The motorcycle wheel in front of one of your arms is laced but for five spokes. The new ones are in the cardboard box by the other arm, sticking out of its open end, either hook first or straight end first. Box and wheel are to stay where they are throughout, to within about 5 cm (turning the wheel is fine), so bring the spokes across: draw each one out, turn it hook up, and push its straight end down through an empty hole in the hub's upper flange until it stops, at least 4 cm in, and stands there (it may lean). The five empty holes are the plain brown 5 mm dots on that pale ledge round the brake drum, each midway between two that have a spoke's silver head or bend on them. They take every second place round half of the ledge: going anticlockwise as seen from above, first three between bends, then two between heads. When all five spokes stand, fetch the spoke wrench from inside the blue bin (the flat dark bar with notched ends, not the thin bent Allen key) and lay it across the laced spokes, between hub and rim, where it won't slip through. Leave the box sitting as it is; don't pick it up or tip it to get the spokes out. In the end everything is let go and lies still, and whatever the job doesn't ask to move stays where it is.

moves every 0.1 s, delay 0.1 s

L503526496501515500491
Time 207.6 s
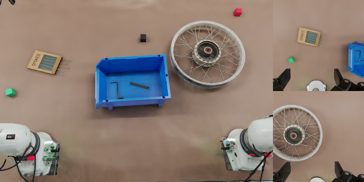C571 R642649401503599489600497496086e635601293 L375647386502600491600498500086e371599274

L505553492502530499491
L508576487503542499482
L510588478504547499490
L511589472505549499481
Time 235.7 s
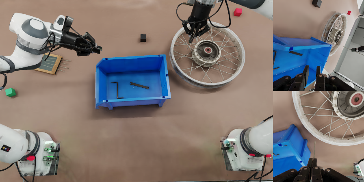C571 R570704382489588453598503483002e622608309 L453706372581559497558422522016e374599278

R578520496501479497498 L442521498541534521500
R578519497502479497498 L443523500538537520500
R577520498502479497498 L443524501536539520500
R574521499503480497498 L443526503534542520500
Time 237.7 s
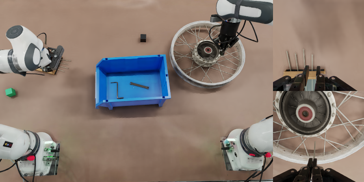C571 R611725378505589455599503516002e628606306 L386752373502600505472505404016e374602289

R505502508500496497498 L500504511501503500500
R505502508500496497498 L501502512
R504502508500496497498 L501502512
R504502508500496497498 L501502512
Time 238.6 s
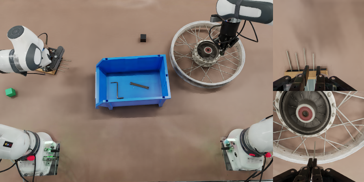C571 R611725378506589455599502517002e628606306 L385752375502600506469506405016e374602291

R503502508500496498498 L502503503
R502502508500497498498 L502503502
R501502508500497498498 L502502502
R501502508500497498498 L502502502
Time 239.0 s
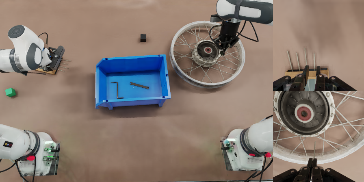C571 R612725378506589455599502517002e628606306 L385753375502600506469506405016e374603292

R501502508500497498498 L502502502
R501502508500497498498 L502502502
R501502508500497498498 L502502501
R501502508500497498498 L502501501
R500502508
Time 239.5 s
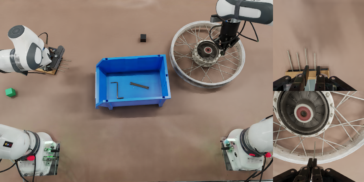C571 R612725379508589455598501519002e628606307 L385753375502600506469506405016e375603293

R500501507
R500501505
R501500503
R501499501
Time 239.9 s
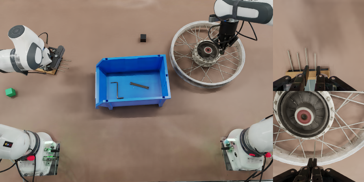C571 R612726380509589455598500520002e628607308 L385753375502600506469506405016e375603293

R501498500
R502497499
R502497499
R502497499
R501500499
R501504499
R501505498
R501507498
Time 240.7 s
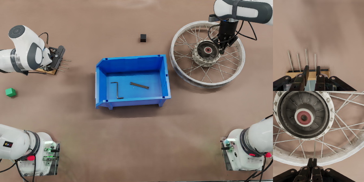C571 R612727381509589455598500520002e628607309 L386753375502600506469506405016e375603293

R501509498
R501508499
R501508499
R501507498
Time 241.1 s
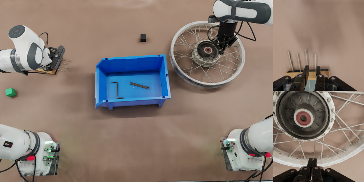C571 R612728380509589455598500520002e628608310 L386753375502600506469506405016e375603293

R501507498
R501507498
R502507497
R502507497
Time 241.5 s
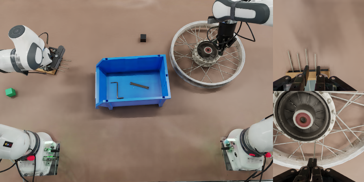C571 R612730381509589455598500520002e627608311 L386753375502600506469506405016e375603293

R502506496
R502506496
R502506496
R500500500
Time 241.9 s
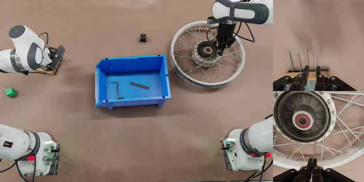C571 R612731381509589455598500520002e627609311 L386753375502600506469506405016e375603293

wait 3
R500497500 L500506499500501500500
R500494500 L500512499500502500500
R500494500 L500518499
R501495499 L499523499500503501500
R502495497 L498525499
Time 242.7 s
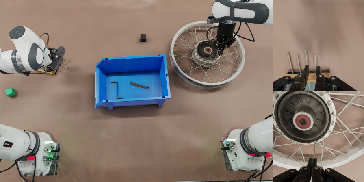C571 R611730382509589455598500520002e627609311 L386757375503600506468506405016e376604296

R502496496 L498525499
R502497496 L498521500
R501497496 L498517501
R501498496 L499511502
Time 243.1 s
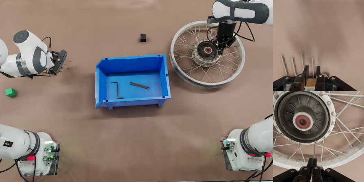C571 R612730382509589455598500520002e627609311 L386762374502600506468506406016e377606300

R501499496 L499506503
R501499496 L500504503
R501499496 L500502503
R501499496 L499503502
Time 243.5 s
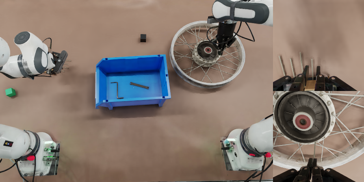C571 R612730382509589455598500520002e628609311 L386763375502600506468506406016e377606301

R501499496 L499503502
R501499496 L499503502
R501499496 L499503502
R501499496 L500503501
R501499496 L500503501
R501498497 L500503501
R500498498 L500503501
R500498499 L499503502
